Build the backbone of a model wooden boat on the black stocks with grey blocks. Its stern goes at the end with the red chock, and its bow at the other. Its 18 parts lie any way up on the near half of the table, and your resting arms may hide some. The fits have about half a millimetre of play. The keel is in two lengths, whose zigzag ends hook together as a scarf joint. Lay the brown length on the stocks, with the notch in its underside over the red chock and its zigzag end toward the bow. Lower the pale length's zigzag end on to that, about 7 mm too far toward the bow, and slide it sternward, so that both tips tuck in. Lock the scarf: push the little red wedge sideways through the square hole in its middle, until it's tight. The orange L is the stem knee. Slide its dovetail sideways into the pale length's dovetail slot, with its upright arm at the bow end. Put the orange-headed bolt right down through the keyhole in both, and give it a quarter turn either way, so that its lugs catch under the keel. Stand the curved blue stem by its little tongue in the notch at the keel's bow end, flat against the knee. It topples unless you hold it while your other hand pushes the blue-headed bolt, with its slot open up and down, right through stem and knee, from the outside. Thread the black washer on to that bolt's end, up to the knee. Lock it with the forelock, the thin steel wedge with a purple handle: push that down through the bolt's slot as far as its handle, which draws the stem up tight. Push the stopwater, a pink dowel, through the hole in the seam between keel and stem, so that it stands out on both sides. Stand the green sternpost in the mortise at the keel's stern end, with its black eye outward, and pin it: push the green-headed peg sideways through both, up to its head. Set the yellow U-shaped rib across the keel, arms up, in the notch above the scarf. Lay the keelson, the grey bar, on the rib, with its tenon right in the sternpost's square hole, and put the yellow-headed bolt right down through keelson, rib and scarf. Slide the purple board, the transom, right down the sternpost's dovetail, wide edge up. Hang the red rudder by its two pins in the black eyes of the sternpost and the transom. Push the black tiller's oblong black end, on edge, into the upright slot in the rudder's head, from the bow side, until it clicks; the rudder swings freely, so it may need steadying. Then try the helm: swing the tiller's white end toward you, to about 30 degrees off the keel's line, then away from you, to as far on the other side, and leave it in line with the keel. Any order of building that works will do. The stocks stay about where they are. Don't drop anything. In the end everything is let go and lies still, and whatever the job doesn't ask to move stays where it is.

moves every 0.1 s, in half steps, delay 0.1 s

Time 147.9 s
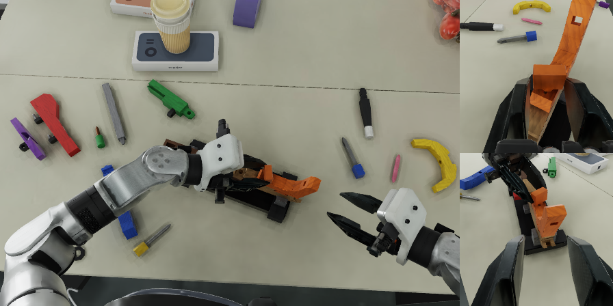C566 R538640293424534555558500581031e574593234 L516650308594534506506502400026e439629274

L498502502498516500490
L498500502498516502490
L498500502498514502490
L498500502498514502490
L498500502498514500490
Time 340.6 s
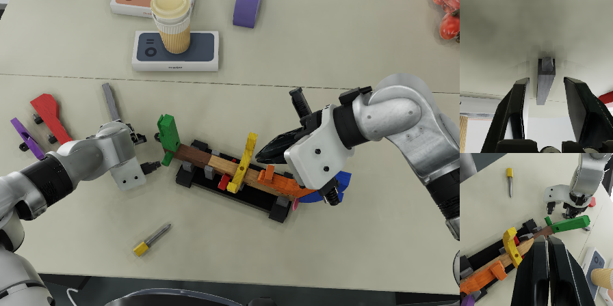C566 R509617301421562493450444566000e564595263 L446669336477581554407499463027e431612278

L501510506
L501508504
L502504502
L502502502
L504500501500502500478
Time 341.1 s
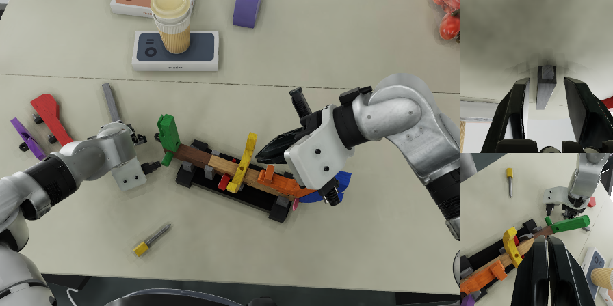C566 R509617301421562493450444566000e564595263 L445671337477581554407499463027e431613278

L502500502500502500478
L504500501500502500488
L504498501502500498493
L504498501500500498493
L504498501500500498493
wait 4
R490508499500500502530 L500488502
R480514499500500502530 L502478500
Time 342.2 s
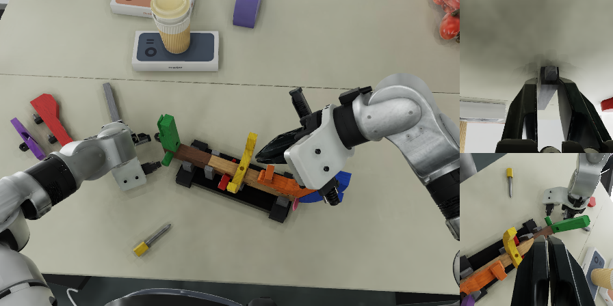C566 R509617301421561493451444566008e564595263 L446671337477581555407499463014e431612278

R475518497502498500521 L500470498500502500490
R477522497 L501468496
R484520498 L504456497497506492490
R488518500 L510444497494512487490
R494514499 L514428496491518481490
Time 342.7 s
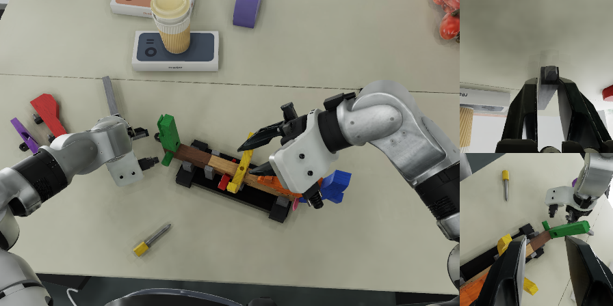C566 R504620301420560493451443565028e564596264 L446662337481582554406501466014e429608277

R498510498 L525424492489522477490
R500506500 L525434490489518479490
R500506500 L524436487489518479490
R500506502 L524432485491520477490
R500506500 L526430486491520477490
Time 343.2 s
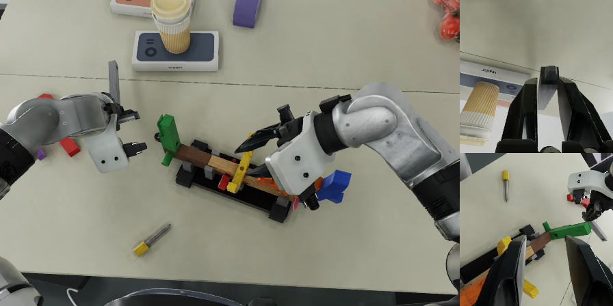C566 R504620301421561493451443566028e564596264 L450647336501587550403513480014e427599276

R500504500 L531430479490522475490
L535430475490524471490
L529442476490522475490
L534444471490524473490
L539444464490526471490
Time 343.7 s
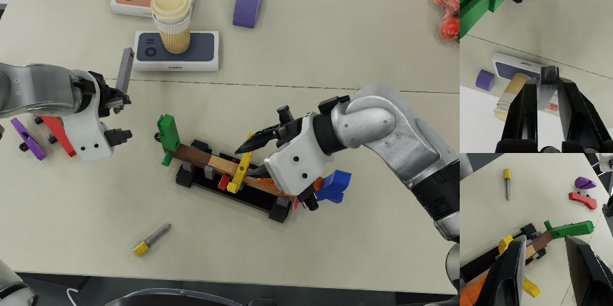C566 R504621301421561493450443566028e563596265 L456633332523587543404528494014e427593275

L534456471493520477490
L536460467492522475490
L543460460492526471490
L553456446491532465490
L556460440491534465490
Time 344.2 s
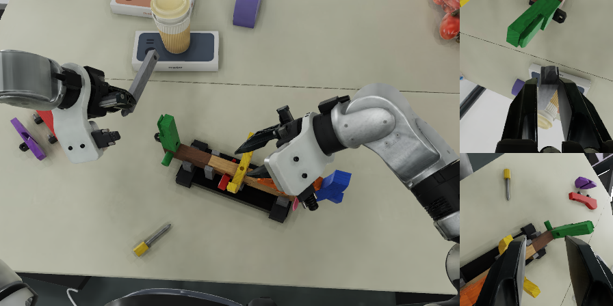C566 R504621301421561493450443566028e563596265 L464624324546583531412546509014e427591275

L559472433491534465490
L565482428491536465490
L545490449495526476490
L546492451497526476490
L549498445494526475490
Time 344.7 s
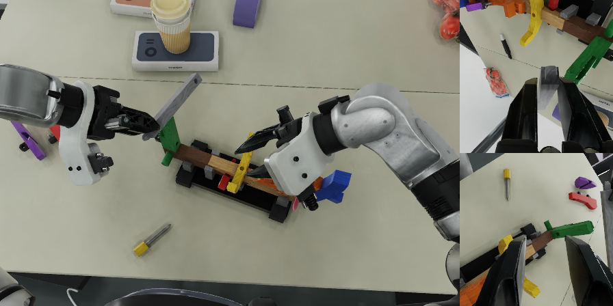C566 R504621301421561493450443565028e563596265 L475621312567573515426563524014e425593273

L542502450495522480490
L542500454497522480490
L542504456497520480490
L540510456497522480490
L529500474500514486490e498524502
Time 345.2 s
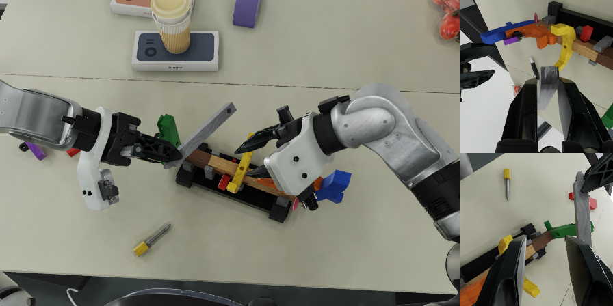C566 R504621301421561493450443565028e563596265 L484624301578563499441574532014e424597272

L524498481500512488490
L522500481499510490490
L519504479499510492490
L518504481499508492490
L514500488499506492490
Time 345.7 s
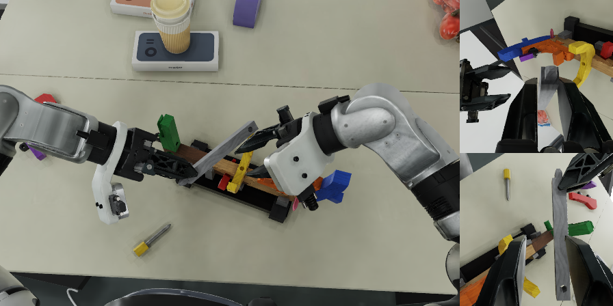C566 R504621301421561493450443565028e563596265 L488625297581558492448577537014e424601273

L515500490499506492490
L515500490497506492490
L515502490497508492490
L513500492497506492490
L511500494497506494490
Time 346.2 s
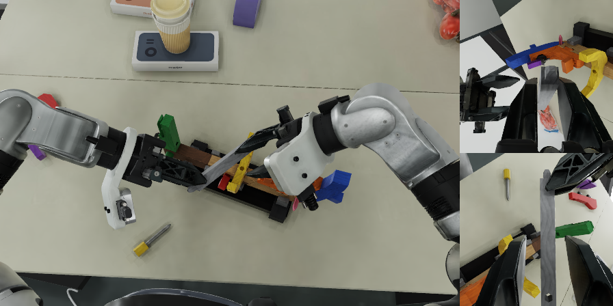C566 R504621301421561493450443565028e563596265 L492626295583555487454579540014e425603274

L504498497
L502498498
L500496498
L500496500
L502496500
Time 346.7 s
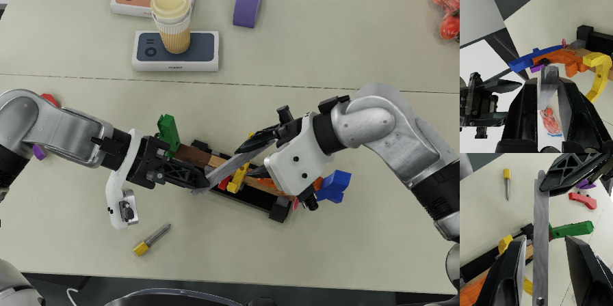C566 R504621301421561493450443565028e563596265 L492626295583554486455580540014e426604275

L502496500
hold
hold
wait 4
R490510499500500502500
R482518499
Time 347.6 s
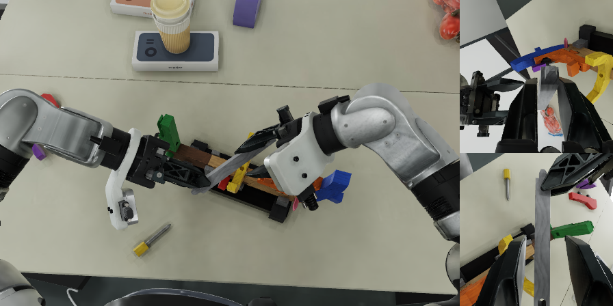C566 R503621301421561493450443565028e563596265 L492625294583554485455580539014e426604275

R484518498498500502500
R486518498
R486516498
R484516498
R486514498
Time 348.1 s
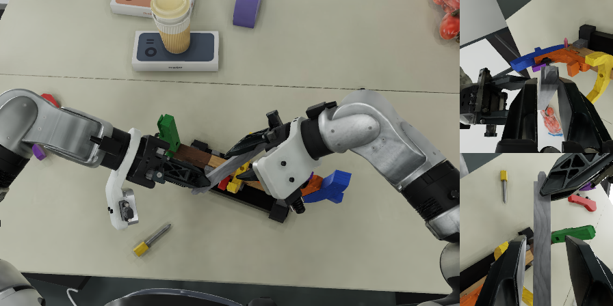C566 R500624301420560493451442565028e563598266 L492625294583554485455580539014e426604275

R486514498
R488514498
R490514497
R492510497
R494508497
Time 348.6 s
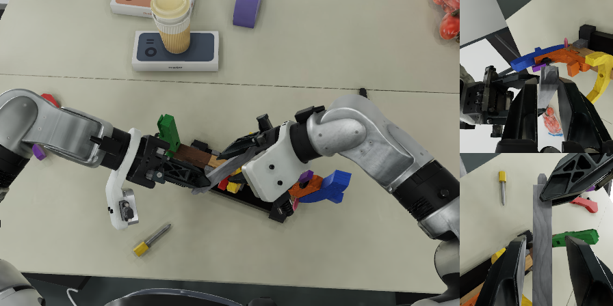C566 R497626301420560494451442566028e562598266 L492625294583554485455580539014e426604275

R496506499
R498506498
R500504498500500500477
R500504498500500500477
R500504498498500500488
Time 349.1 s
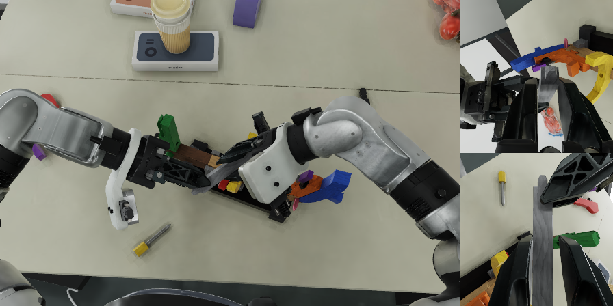C566 R497626300421560493451443566015e562598267 L492625294583553485455580539014e426604275

R500502500500500500492
R500502500500500500492
R500500500500500500492
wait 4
L500500500500500500514
L500500500500500500511
L500500500500500500508
hold
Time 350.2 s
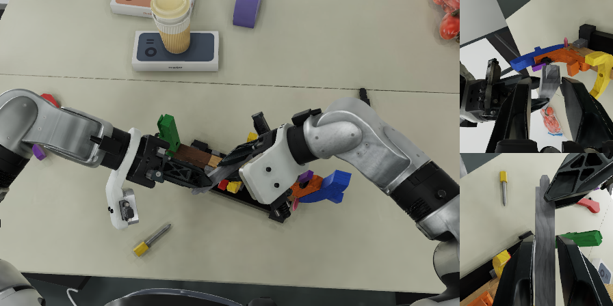C566 R497627300421560493451443566015e562599267 L492625295583553486455580539024e426604275

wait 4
L488494500
L480490501
L476488501
L480488503
L482490502
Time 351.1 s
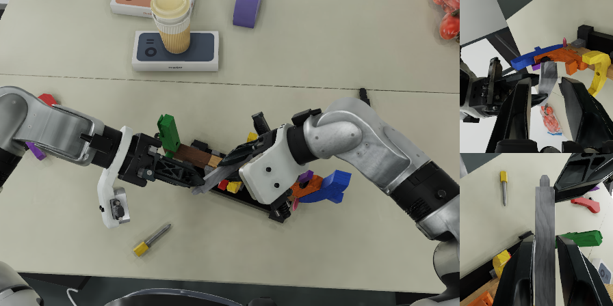C566 R497627300421560493451443566015e562599267 L489624294583553485455581539024e425603274

L482490502
L482492502
L482492502
L486496502
L490498503
